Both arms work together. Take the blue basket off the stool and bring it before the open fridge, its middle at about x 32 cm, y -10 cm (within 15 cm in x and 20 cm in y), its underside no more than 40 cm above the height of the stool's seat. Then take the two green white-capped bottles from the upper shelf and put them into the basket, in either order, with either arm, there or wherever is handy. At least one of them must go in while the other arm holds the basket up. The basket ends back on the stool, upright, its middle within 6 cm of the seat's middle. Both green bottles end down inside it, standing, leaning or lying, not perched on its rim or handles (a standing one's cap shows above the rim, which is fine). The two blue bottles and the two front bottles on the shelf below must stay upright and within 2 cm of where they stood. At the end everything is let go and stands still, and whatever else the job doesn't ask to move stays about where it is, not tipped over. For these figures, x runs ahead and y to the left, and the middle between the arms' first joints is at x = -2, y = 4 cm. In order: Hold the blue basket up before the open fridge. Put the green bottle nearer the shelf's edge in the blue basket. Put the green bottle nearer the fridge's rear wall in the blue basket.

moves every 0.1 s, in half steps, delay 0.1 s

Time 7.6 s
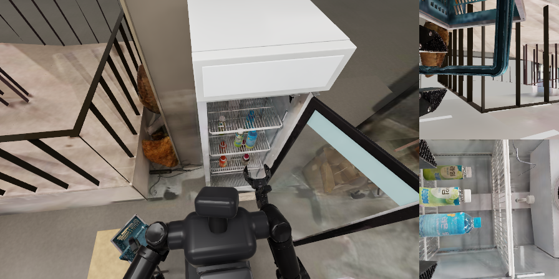C556 R561752387492481598600504509083e581751242 L385781287442501582500400501012e413701208

Re544490510 L574490593501554498490e446498531
Re553486515 L578488588502552501490
R494504498 L586490584502552501490
R497506497 L593490582503552500490
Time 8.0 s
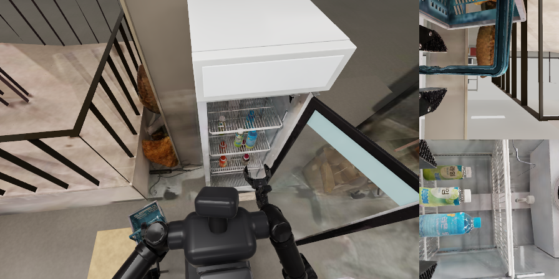C556 R561752387492481598600504509083e587750243 L401780306477501597500400501012e401701215

Re522494508 L598490579503552500490
Re526492509 L602488577503554500490
L608488574503554500490
L613488570503554500490e458522556
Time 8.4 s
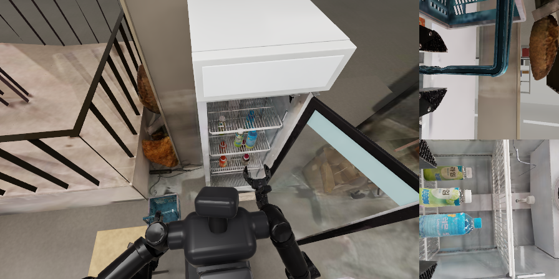C556 R561752387492481598600504509083e590749244 L422780321515502599500400502012e388703228

L617488566503552500490e466528557
L615488564506552499490
R492496516493506499500e510504513 L621488564504552498490
R482488532488510498500e505514525 L624490561503552500490
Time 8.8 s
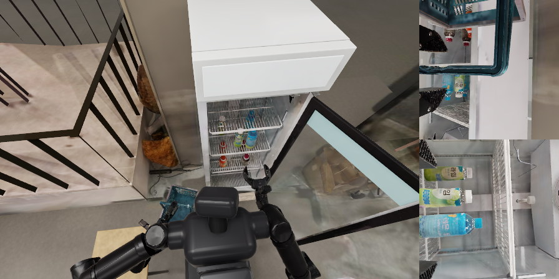C556 R561753388493483598600504508083e590750245 L446779334551502586500400502012e379709242

R463466547486512499493 L626488558503552500490
R457464558481516497493 L626486558506552499490e516590547
R452452564483518499490 L626484558507550498490e535616542
R452452567483518502492 L625482562507548498490
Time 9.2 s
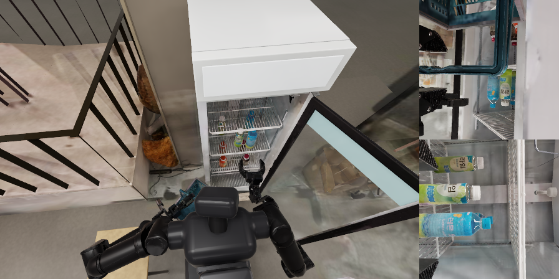C556 R555751397505498600600502495078e587757256 L472780344580503561501400504012e379724257

R451450568482518503491e437566648 L627480563508550496490
R451450568482518503493e423550668 L628480562507550495490
R452446567486516501492 L621482558505546497490
R455454564485516503494 L613480555505542497490
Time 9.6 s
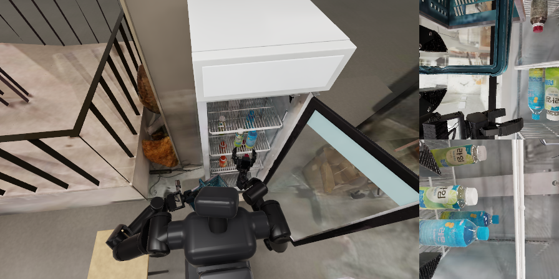C556 R547745411520515597598501480068e573768283 L498780353596502528501400502012e391747275

R466468550486512504494 L585484542504532498490
R472472540490508502500e454486589 L563486531504524498490
R489488519494504501500e493490552 L531494516501512498490
R501490511 L512490507
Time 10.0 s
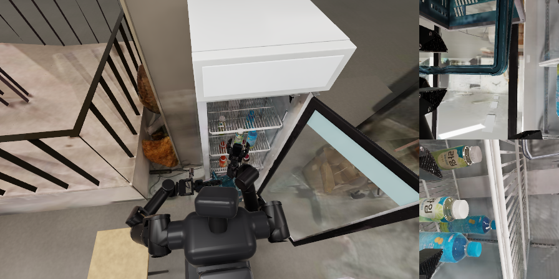C556 R540740419527524593596500472062e557768303 L513779360600501508501400500012e403754297

L503492500
L503492500
L502492501
L502492501
L503492500
L503492500
L503492500
L503492500
L503492500
L503494500
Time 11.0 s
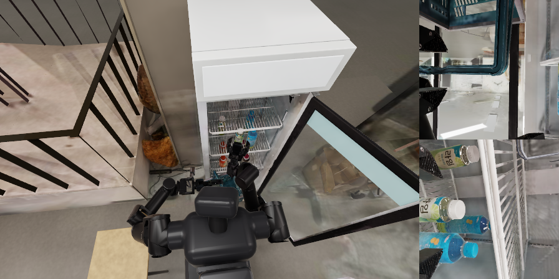C556 R541740420527524593596500472062e557768305 L514779361600501507501400500012e404754298

L502496501
hold
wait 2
R503506521
R505512544
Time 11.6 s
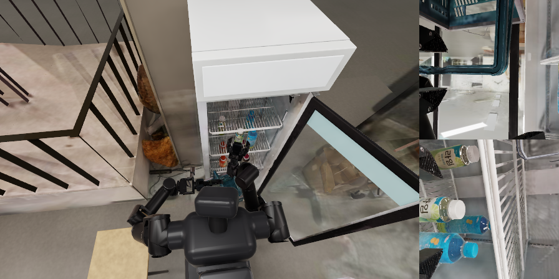C556 R541740421527524593596500473062e557768306 L514778361600500507500400500012e404754298

R511516561
R517518571e542482550
R519516568500504500494e549480551
R521514562501504498494
